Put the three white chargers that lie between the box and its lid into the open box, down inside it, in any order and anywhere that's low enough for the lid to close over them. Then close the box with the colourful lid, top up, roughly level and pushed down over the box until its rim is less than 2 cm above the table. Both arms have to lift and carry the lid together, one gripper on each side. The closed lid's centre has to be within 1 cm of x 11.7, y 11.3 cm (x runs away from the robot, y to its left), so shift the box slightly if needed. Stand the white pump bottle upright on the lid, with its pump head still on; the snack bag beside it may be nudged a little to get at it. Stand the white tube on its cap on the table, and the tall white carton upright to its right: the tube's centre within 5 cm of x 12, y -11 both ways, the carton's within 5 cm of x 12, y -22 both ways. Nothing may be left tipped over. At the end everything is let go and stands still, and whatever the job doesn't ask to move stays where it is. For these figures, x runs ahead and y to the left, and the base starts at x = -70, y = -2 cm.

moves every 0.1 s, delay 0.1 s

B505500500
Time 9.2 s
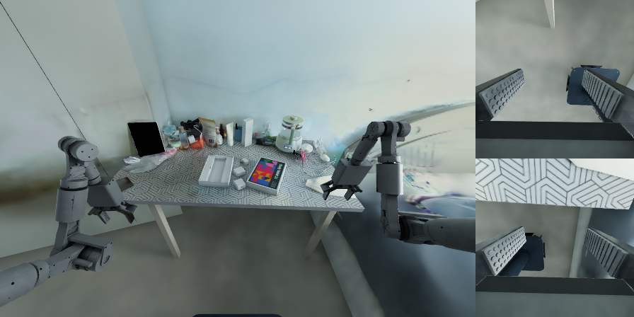C536 R603638364500600503600500499083e614609315 L390640341500600496600501502081e386618305 E500536

R498502498 B510500498
R498502498 B515499496
R499501498 B517499495
R499501498 B518499495
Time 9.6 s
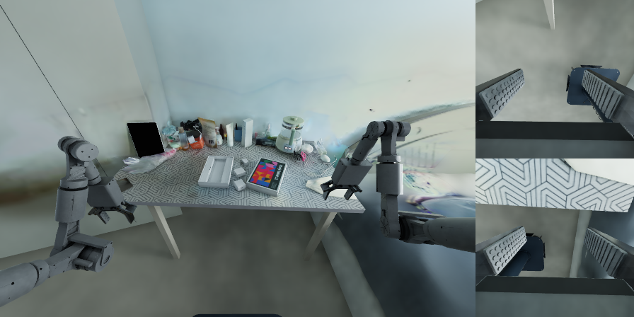C536 R603637364500600504600500499082e614609315 L390640341500600496600501502081e386618306 E500536

R499502499 B518499495
B518499495
B518499495
B518499495
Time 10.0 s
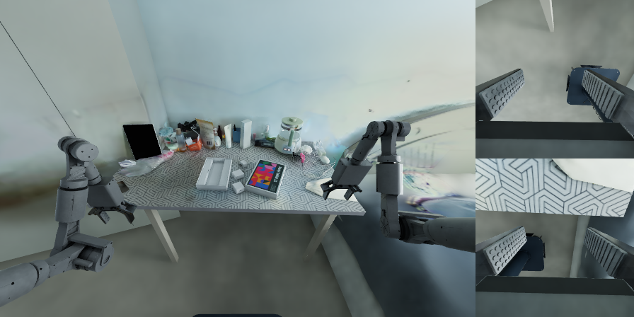C536 R603636365500600504600500499082e615608316 L390639341500600496600501502081e387617306 E500536

B518498494
B518498494
B518498495
B518499495
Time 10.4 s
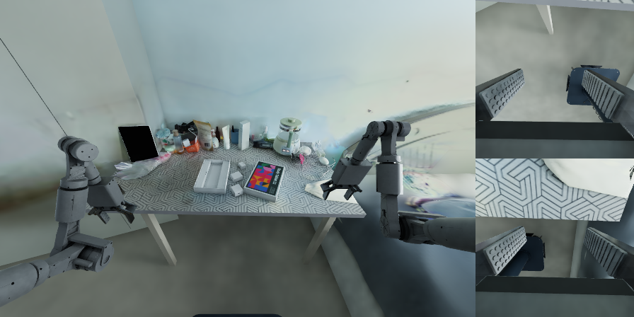C535 R606636362500600504600500500082e618607313 L394639336500600496600501503081e390617301 E500536

B517499495
B517499495
B517499494
B518499494
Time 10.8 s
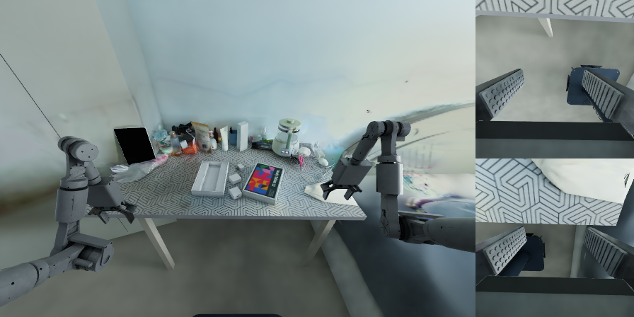C537 R603639361500600503600500499082e614610312 L390642338500600496600501502081e386620302 E500536

B518499495
B518498495
B518498495
B518498495
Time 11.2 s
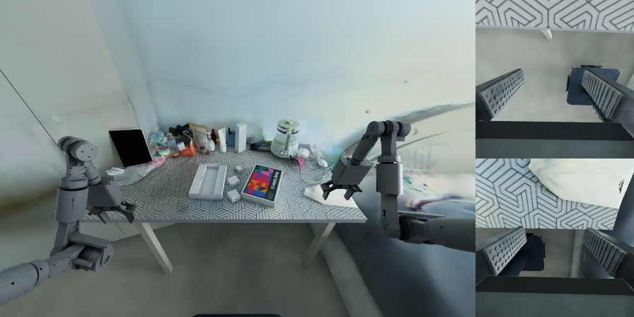C535 R602633364500600503600500500082e614605315 L390636338500600496600501503081e386614302 E500536

B518499494
B518499494
B518499495
B518499495
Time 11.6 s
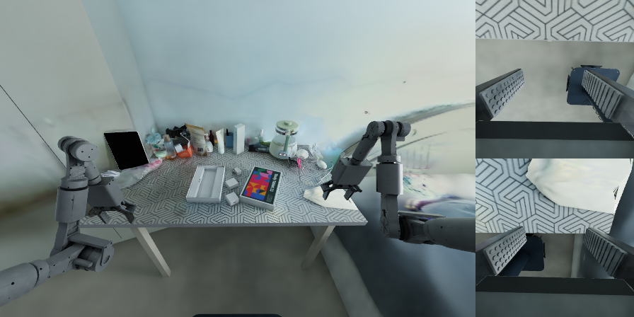C535 R600639365500600503600500501082e612610316 L388642337500600496600501504081e384620301 E500536

B518499495
B518499495
B518498494
B517498494
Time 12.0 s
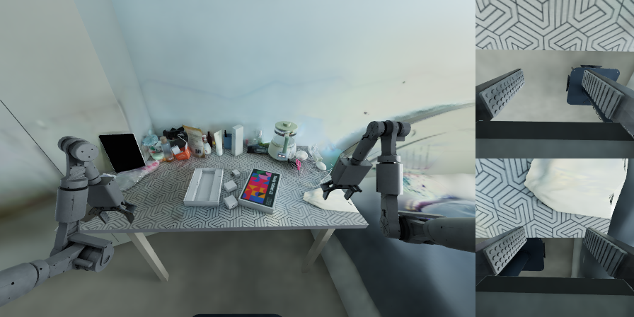C536 R603640365500600503600500501082e616612316 L391643336500600496600501504081e388621301 E500536

B517498495
B517499495
B518499495
B518499495
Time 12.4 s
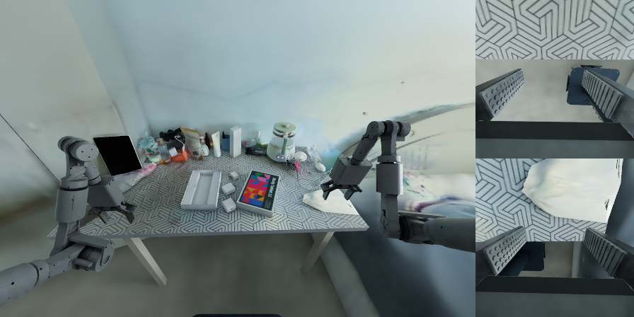C537 R601637367500600503600500502082e614609318 L388640337500600496600501505081e386618301 E500536

B518499494
B518499494
B518499495
B518498495
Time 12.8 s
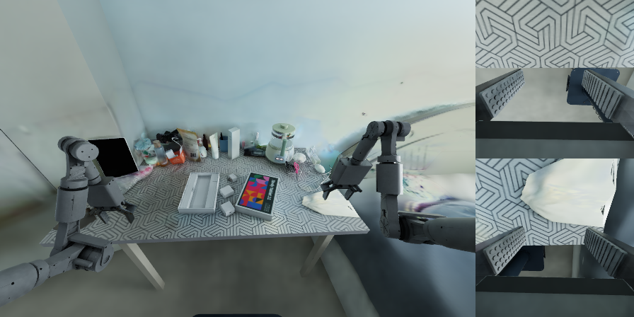C535 R604635365500600503600500499082e615607316 L391638342500600496600501502081e387616306 E500536

B518498495
B518498495
B518499494
B518499494
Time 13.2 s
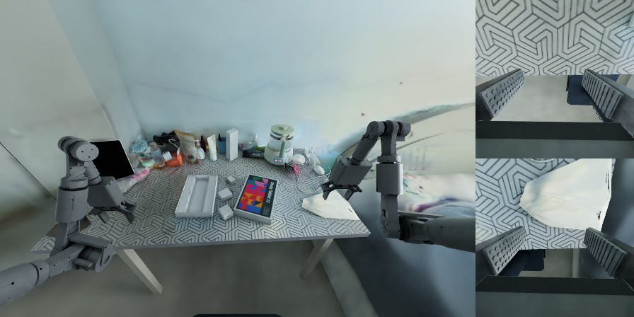C535 R604635366500600503600500501082e617607317 L392638338500600496600501504081e389616302 E500536

B518499495
B518499495
B518499495
B518499495
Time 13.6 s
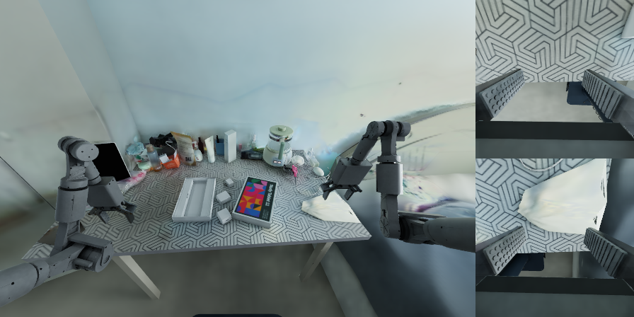C536 R603639361500600503600500500082e615610312 L390642336500600496600501503081e387620300 E500536

B518499494
B518498494
B518498495
B517498495
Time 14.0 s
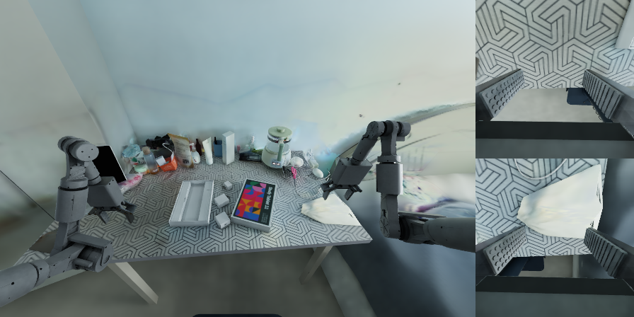C536 R603635362500600503600500499082e615607313 L390638338500600496600501502081e386616303 E500536

B517499495
B517499495
B518499495
B518499494
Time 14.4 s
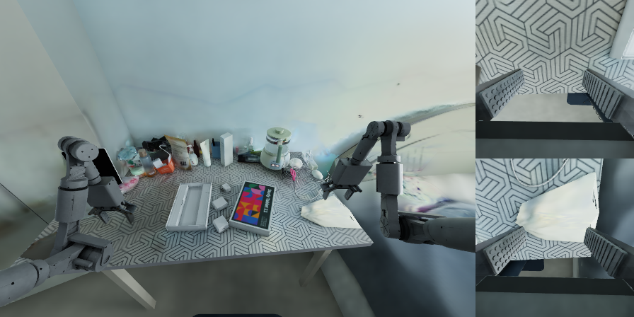C536 R604635364500600503600500499082e615607315 L391638339500600496600501502081e387616304 E500536

B518499494
B518499495
B518499495
B518499494
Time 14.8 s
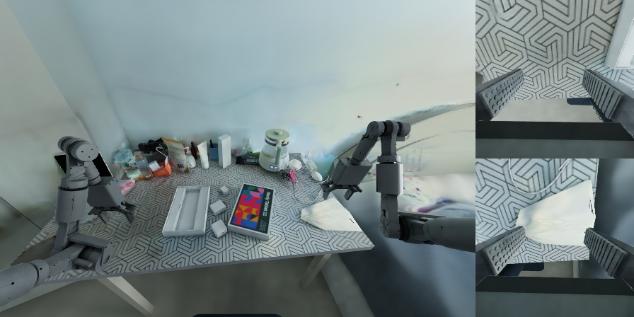C536 R603636366500600503600500500082e615607317 L390639339500600496600501503081e387617304 E500536

B518498494
B518498495
B518498495
B518499495
